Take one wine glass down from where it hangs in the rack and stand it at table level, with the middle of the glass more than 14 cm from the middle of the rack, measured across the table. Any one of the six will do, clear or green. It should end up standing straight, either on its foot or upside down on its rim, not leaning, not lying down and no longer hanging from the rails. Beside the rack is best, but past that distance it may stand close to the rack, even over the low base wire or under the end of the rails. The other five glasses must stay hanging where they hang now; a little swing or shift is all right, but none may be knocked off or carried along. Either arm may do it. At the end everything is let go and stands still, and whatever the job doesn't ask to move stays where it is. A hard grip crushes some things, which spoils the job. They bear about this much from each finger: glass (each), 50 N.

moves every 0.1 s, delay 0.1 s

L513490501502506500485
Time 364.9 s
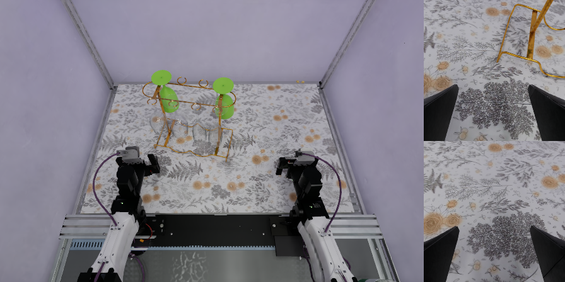C560 R581713354500524597600494501090 L429714357497522597599489505091

L526481502504511499485
L542467501507518499474
L554452502510522499484
L559438502514523500473
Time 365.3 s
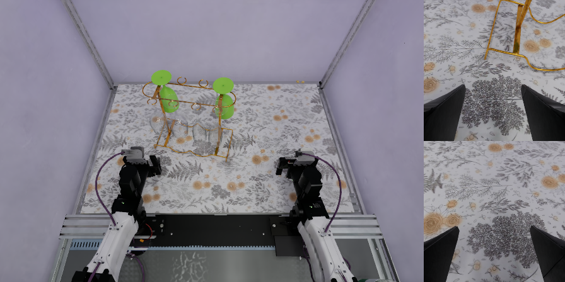C560 R581713354500524597600494501090 L439712356511522597599489491062

L561434501515522501484
L559437501514518502489
L555435503515513503500
L553430506517509502500
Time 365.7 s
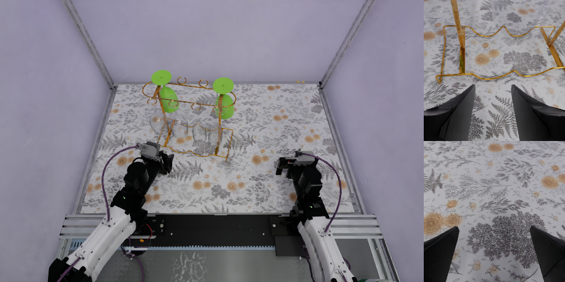C560 R581713354500524597600494501090 L460699355537516591593493464046

L550427508518506500500
L549425509518503497500
L549424508517502495500
L550423506516503493500
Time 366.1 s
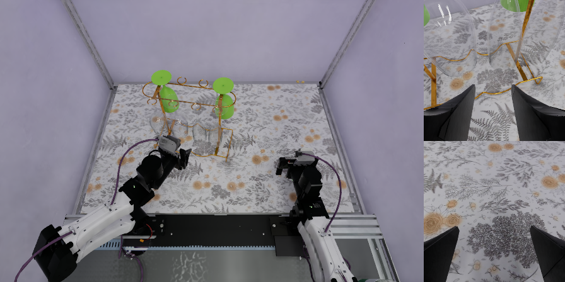C560 R581713354500524597600494501090 L479686356548510587588500452046

L550424504514504492500
L543429503513504491500
L537435502511503491500
L521452501509501493500
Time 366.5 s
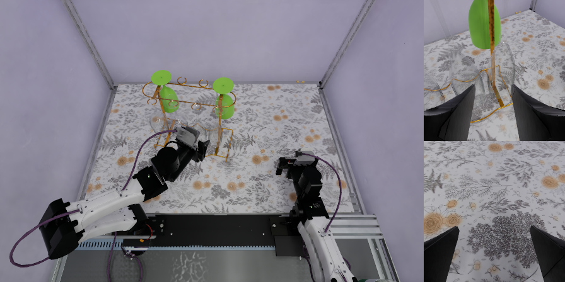C560 R581713354500524597600494501090 L495671357554501584584502446046

L509465501507500494500
L501474501506499495500
L499476501505499495500
L499476501505499495500
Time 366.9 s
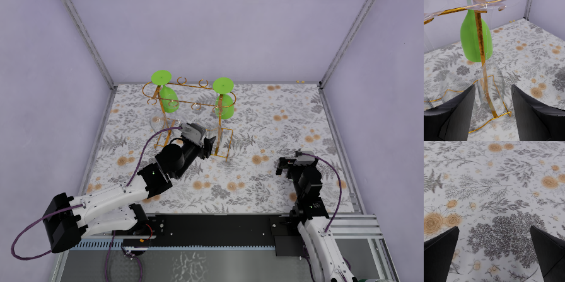C560 R581713354500524597600494501090 L498668357555499584584502445046

L499477501505499495500
L499478501505499496500
L499482500504499496500
L499489500502499498500
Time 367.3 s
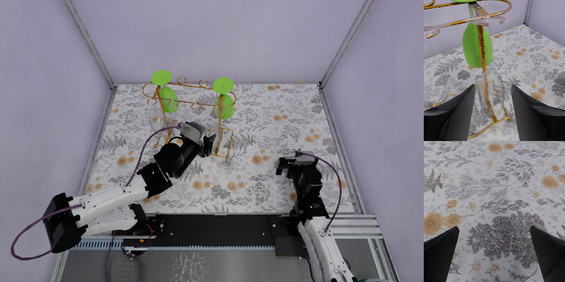C560 R581713354500524597600494501090 L498663357554494584584501446046

L499496499
hold
L501501498
L501502498
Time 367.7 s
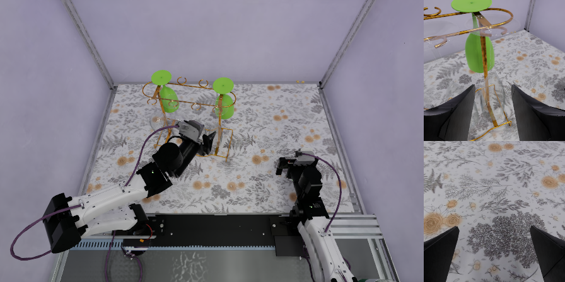C560 R581713354500524597600494501090 L498662357553493584585501447046

L501502499
L500502500
L500502500
L500502500
L500502500
L500502500
L500502500
L502501502
L504500504500499500500
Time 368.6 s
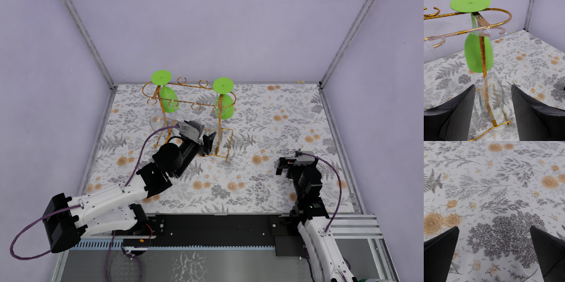C560 R581713354500524597600494501090 L498662357554493584584501446046

L507499508500497500500
L509501511499496501500
L511501515500494501492
L511498518500492500492
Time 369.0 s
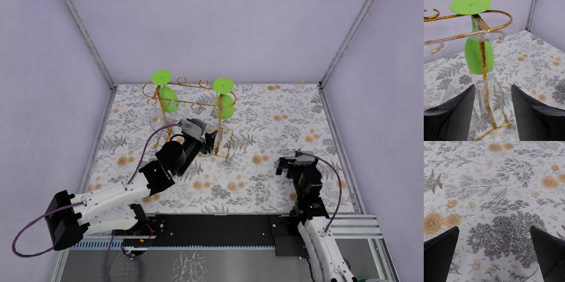C560 R581713354500524597600494501090 L500661359551494586586501449044

L510498520501491499490
L508497519501490499495
L505497516502491498500
L504496514502492498500
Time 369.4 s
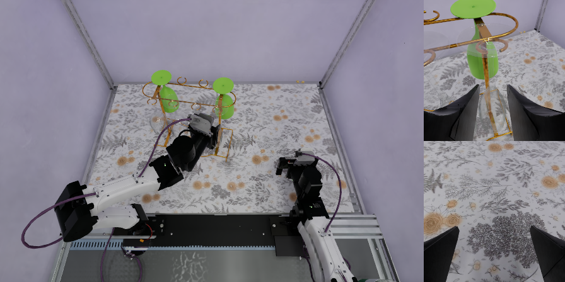C560 R581713354500524597600494501090 L503662365544496590590502456035

L502496511502494498500
L503496510502494498500
L503497510501494498500
L504498511501494498500
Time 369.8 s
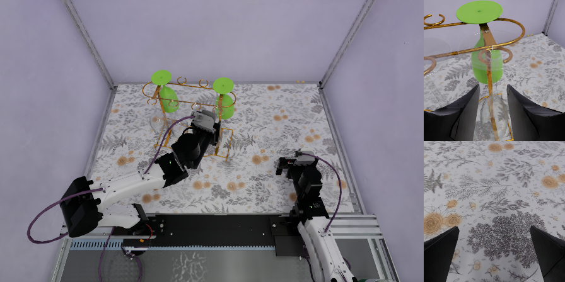C560 R581713354500524597600494501090 L503661368539494592592502461035

L504500510501494499500
L503501507501496499500
L502500504501497499500
L501499502
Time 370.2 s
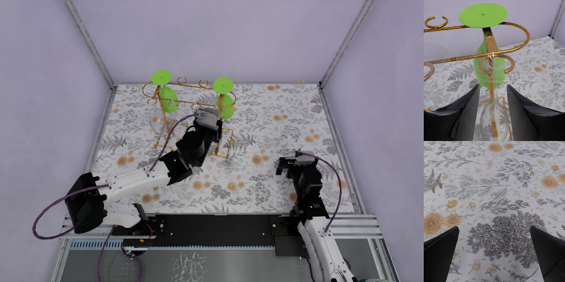C560 R581713354500524597600494501090 L504661370535495594594502466035

L502499502
L502500502
L503500501
L503501501
